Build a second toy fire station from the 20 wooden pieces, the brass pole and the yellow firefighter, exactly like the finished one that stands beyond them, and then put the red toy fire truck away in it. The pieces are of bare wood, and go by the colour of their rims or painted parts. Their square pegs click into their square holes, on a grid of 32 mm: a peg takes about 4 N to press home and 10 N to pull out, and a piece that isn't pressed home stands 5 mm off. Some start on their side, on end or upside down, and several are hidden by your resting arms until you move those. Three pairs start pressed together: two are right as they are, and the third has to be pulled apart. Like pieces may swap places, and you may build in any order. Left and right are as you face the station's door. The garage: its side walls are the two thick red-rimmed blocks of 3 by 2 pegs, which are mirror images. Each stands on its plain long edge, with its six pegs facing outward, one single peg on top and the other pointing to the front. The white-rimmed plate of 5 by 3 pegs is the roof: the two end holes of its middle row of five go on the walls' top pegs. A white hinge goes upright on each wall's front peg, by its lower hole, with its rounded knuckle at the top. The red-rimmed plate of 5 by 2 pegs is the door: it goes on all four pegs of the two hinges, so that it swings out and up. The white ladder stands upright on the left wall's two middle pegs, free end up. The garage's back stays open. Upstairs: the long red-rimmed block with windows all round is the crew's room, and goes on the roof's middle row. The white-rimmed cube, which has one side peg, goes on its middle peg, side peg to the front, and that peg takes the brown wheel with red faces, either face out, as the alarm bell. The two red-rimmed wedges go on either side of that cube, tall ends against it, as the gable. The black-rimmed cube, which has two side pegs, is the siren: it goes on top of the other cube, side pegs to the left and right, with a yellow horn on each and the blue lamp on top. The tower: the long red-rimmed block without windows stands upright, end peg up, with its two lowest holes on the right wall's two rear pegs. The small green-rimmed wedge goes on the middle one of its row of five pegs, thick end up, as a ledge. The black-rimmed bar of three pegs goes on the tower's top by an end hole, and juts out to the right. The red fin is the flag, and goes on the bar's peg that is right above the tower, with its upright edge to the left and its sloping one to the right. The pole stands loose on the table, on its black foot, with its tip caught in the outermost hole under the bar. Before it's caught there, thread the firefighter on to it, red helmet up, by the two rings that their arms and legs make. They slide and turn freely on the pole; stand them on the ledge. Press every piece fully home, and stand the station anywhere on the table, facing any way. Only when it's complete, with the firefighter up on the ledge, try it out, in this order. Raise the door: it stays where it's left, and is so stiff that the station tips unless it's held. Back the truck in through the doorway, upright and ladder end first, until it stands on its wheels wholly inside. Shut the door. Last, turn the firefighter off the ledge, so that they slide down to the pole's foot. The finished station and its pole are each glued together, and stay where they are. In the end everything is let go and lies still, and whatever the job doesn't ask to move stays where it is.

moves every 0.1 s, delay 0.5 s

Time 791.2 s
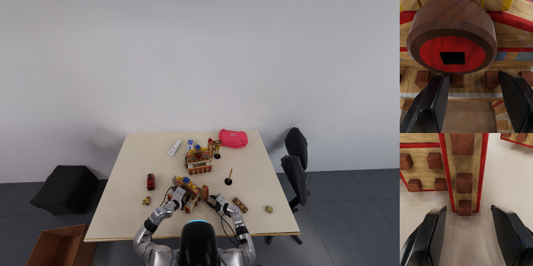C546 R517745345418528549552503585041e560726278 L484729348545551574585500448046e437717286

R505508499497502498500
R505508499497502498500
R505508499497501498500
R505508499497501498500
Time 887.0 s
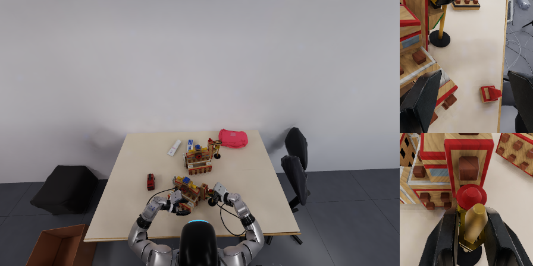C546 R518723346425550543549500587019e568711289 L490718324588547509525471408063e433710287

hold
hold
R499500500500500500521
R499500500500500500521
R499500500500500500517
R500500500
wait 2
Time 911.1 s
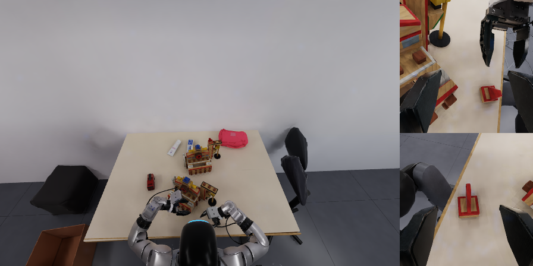C546 R507733308420550467462500593057e571710285 L490718324588547509525471408064e433710287

R498508499e500496505
R498507499
R497506498
R497503499
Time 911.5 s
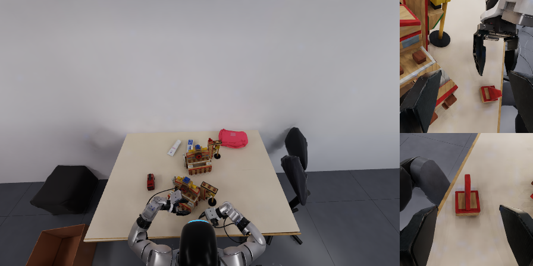C546 R506738308421550466460500592057e569713286 L490718324588547509525471408064e433710287

R498501499
hold
hold
R500498499
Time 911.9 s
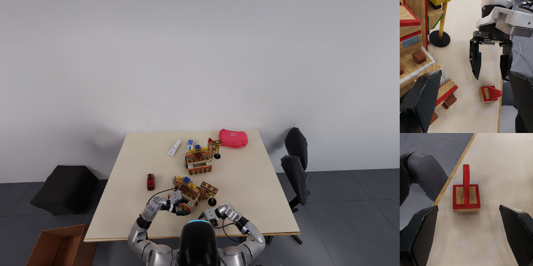C546 R505743309422551465459500591057e568712287 L490718324588547509525471408064e433710287

R500498499
hold
hold
hold
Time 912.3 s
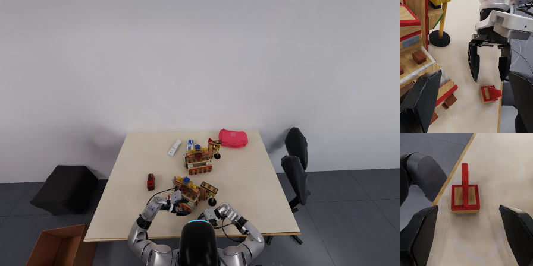C546 R505743309421550465459501591057e568713288 L490718324588547509525471408064e433710287

R494503496500498500500
R488507493
R485510491
R486510492
R488509492
R490508493
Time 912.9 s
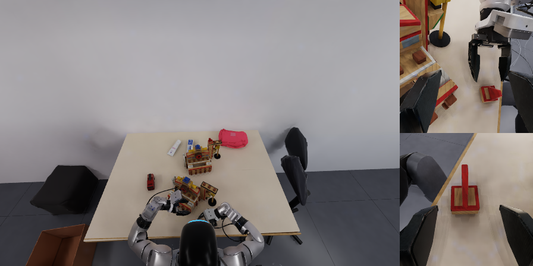C546 R504743309421550464459500591057e567713288 L490718324588547509525471408064e433710287

R492506494
R494505495
R497503496
R498502497
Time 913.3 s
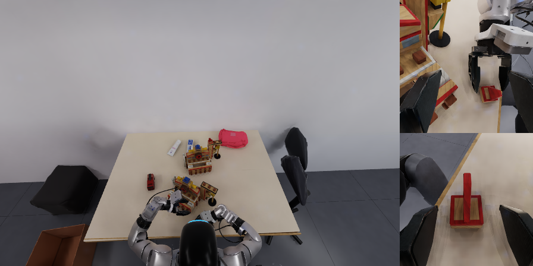C546 R500746306422550463457499590057e565715288 L490718324588547509525471408064e433710287

R499501498499500500460
R499501498499500500460
R499501498499500500460
R499501498500500500470
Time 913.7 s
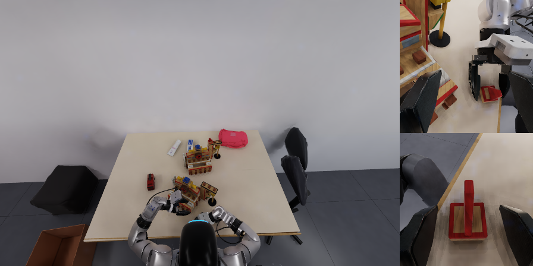C546 R497747305422550463457499590057e564717288 L490718324588547509525471408064e433710287

R499501498500500500470
R500501498500500500470
R500498498
R500495498
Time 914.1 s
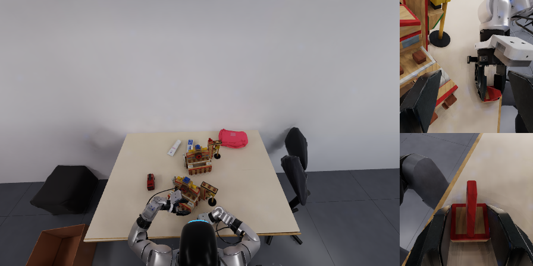C546 R497748305422550463457500590031e564717288 L490718324588547509525471408064e433710287

R500490499
R500486500
R500481500
R500479499
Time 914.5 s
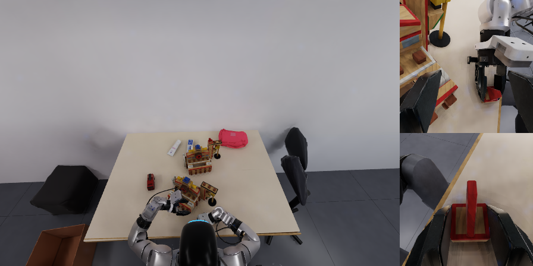C546 R497748305422550464457499590031e564717288 L490718324588547509525471408064e433710287

R500485499
R499492499
R499497500
R500498500
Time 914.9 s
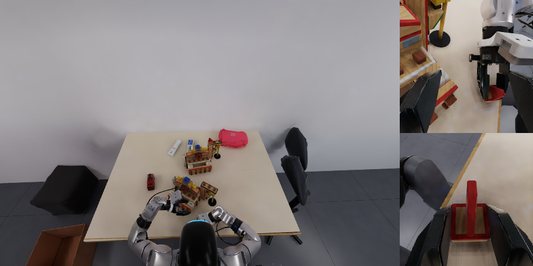C546 R497746304422551464457499590031e565716288 L490718324588547509525471408064e433710287

R500498500
R500498500
R500498500
R500497500
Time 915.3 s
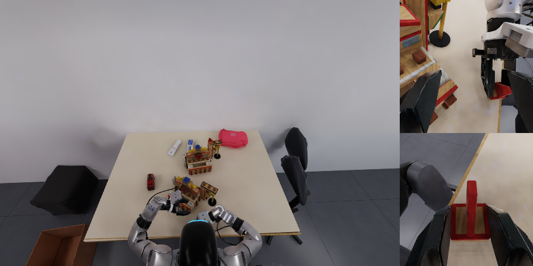C546 R497741304422551464457499590031e566714289 L490718324588547509525471408064e433710287

R500498500
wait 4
R500484503499503500490 L487495500502497500500
R501469506499507500490 L474490499504494499500
R501467506499507500490 L473488498505494499500
R502467510499509501490 L472488499507493498500
R503467516500511501490 L468489501508492498500
R505464521500514500490 L462490502510490498500
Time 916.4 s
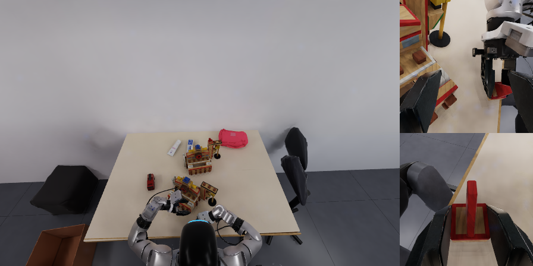C546 R497741304422551464458499591031e566714289 L490718324588547509525471408064e433710287

R503475515499510500490 L472491504509492499500
R504476517499511500490 L471492505509491499500
R506474523499512500490 L468494504509490499500
R507469529500515500490 L461495503509488499500
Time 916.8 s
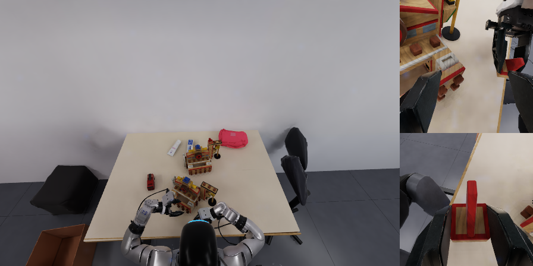C546 R498729308419550471466500594031e568709291 L480716323586546519534475409064e428708279

R506479522499512500490 L471494503508492500500
R507480522499512501490 L471495503508491500500
R508476527499513500490 L467496502508490499500
R509470533500516500490 L461497502509488499500
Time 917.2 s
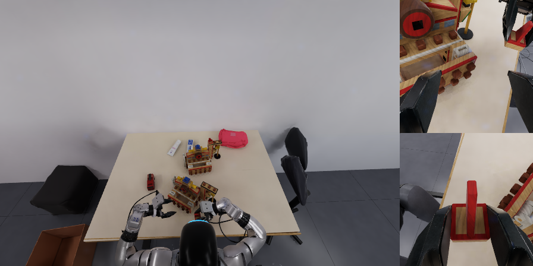C546 R499719314416550482479500598031e569705293 L469714323585542532543481412064e426708270

R507480524499512500490 L471497502507491500500
R508482524498513501490 L472497501507491500500
R508478528499514501490 L469498501507490500500
R509471533500516501490 L463498501508488499500
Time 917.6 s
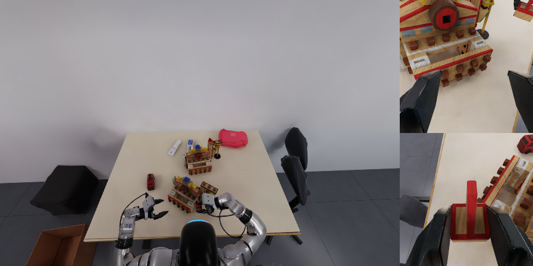C546 R500711321414550494492499600031e569700295 L458713324581538545552488416064e426709263

R507482523499512500490 L474498500505492500500
R508484524498513500490 L482499499504493500500e500497491
R508481529499515501490 L485500499504493500500e500497490
R508479531499516501490 L487498500505493500500
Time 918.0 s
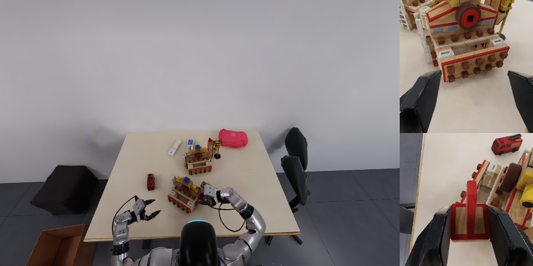C546 R502703330414550506507499600031e568696299 L448712324576532557562494422064e427711259

R509492531499518500490 L492496501504496500500
R510502529499518500490 L496498500
R509504525500516500490 L498499499
R507507517500511500490
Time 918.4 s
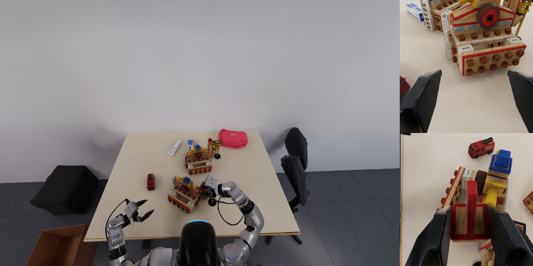C546 R504696337415551517519499598031e566691301 L440712324570528566569498428064e428712257

R505509510500507499490
R504510506501505499490e504504497
R502507505502504499490e504502497
R500507502
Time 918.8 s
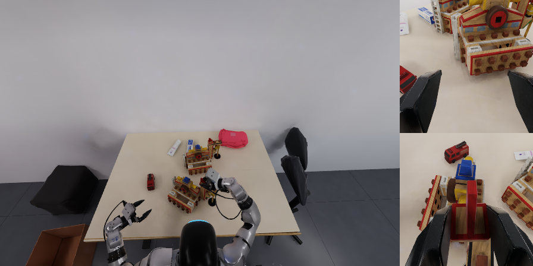C546 R506692348420550533539501592031e562689304 L436712324566525571573501432064e429711255

R499507502
R500507502501502500490
R501505503
R500502502
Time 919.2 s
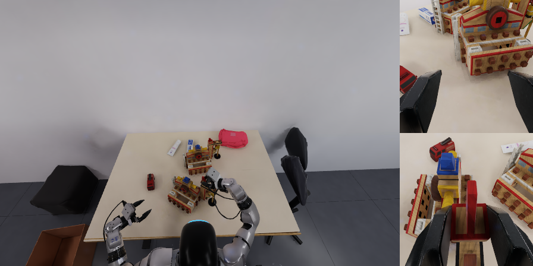C546 R507695351424551540547501588031e562691304 L436712324566525571573501432064e429711255

R500498502
R500498502
R500498502
R500498502
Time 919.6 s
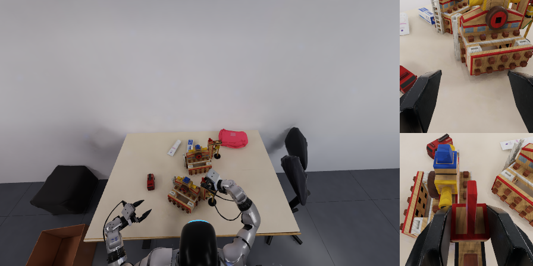C546 R507699351424551541548500588031e563693303 L436712324566525571573501432064e429711255

R500498502
R501498502
R501498502
R501499501
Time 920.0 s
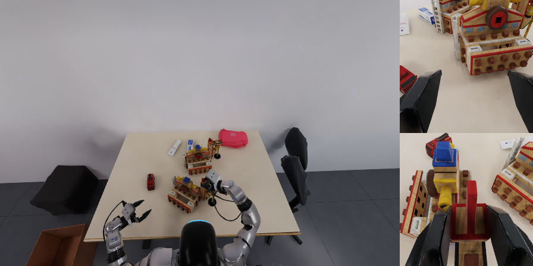C546 R507700351425551542548500587031e563693303 L436712324566525571573501432064e429711255

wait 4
R501500501
R500500502
R500501502
R501502502
R500502501
R500503500
R500503500
R500503500
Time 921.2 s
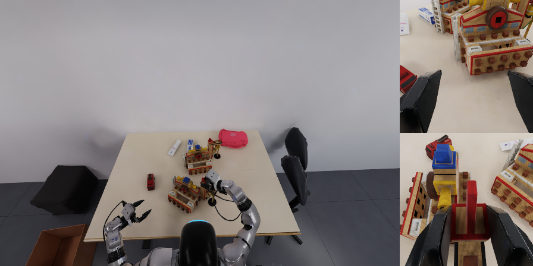C546 R507699352424550542549500587031e563693303 L436712324566525571573501432064e429711255

hold
hold
R500503500
R500504500
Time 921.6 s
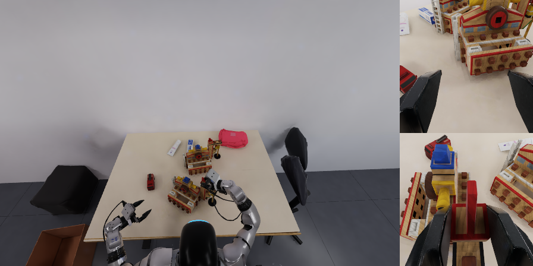C546 R507700352424550543549500587031e563694303 L436712324566525571573501432064e429711255

R500505500499500499490
R500506500
R500506500
R501506500
R500505500
R501505499
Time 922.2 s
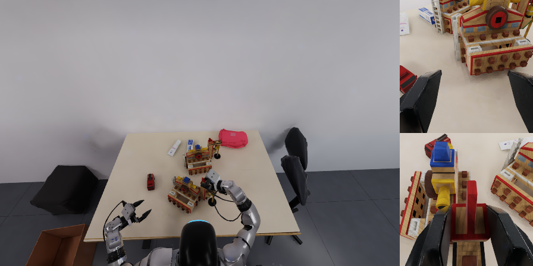C546 R507700352424550542549500587031e563694303 L436712324566525571573501432064e429711255

R501505499
R501505499
R501505499
R501505499
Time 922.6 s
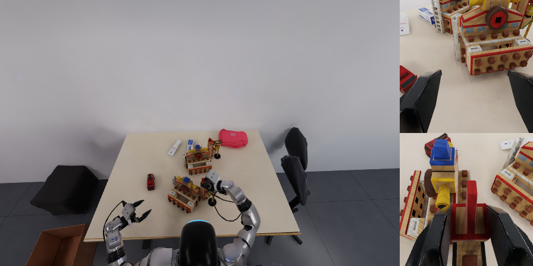C546 R507701352424550542549500587031e563695303 L436712324566525571573501432064e429711255

R501505500
R500505500
R500503500
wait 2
R500502500499500499490
R501505500498501499490
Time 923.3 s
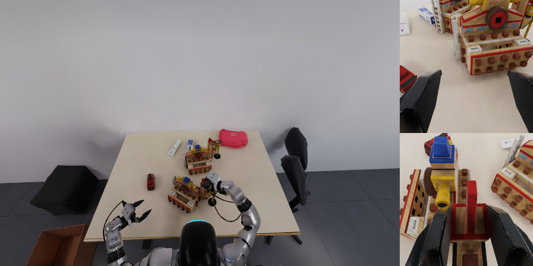C546 R507702352425550542549500587031e563695303 L436712324566525571573501432064e429711255

R501508500497501499490
R502510499497501498490
R502512499497500498490
R502513498497500498490
R502512499497501498490
R502511499496501498490
R501506499498501499490
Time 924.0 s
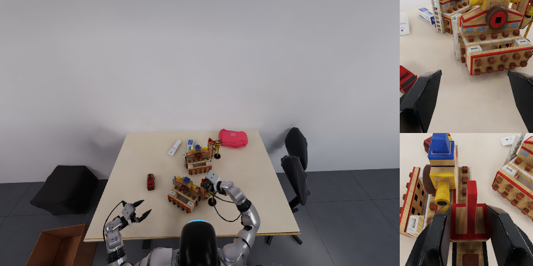C546 R507703352425551542549501587031e563695303 L436712324566525571573501432064e429711255

R500501500499500500490
R499499500500500500490
R499497500
R499497500
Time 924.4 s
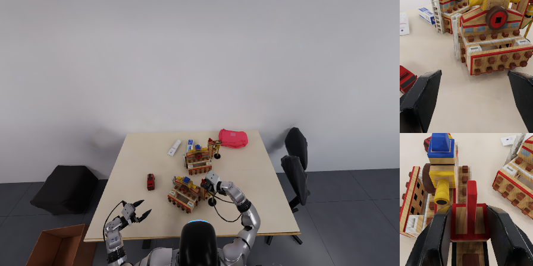C546 R507704352425551542549500587031e563696303 L436712324566525571573501432064e429711255

R499498500
R499498500
R499498500
R499498500
R499498500
R499498500
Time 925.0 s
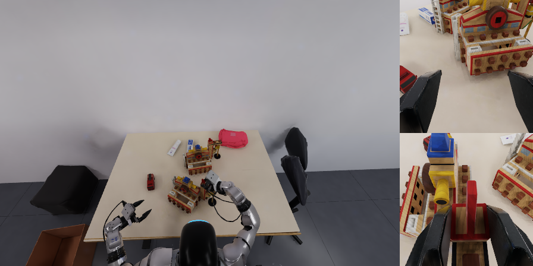C546 R507704352425552542549500587031e563695303 L436712324566525571573501432064e429711255

R499498500
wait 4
R500498500501500501521 L508510501500497500485
R500498500501500501521 L516520502500494500485
R502497499501500501517 L524530500499493499471
R505496497 L526533500499493501479
R506496496 L524529500500494501489
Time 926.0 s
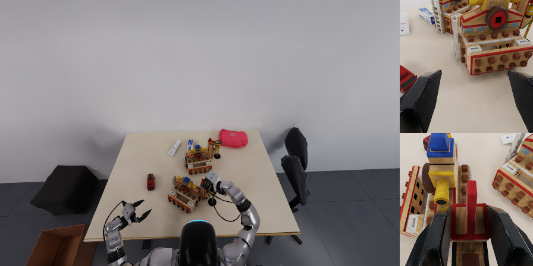C546 R507704352425552542549501587031e563695303 L436712324566525571573501432064e429712254

R508495495 L524528500501495502494
R510495493 L525531500500494501494
R510495494 L525530499500495501500
R511494492 L527529502500495501500
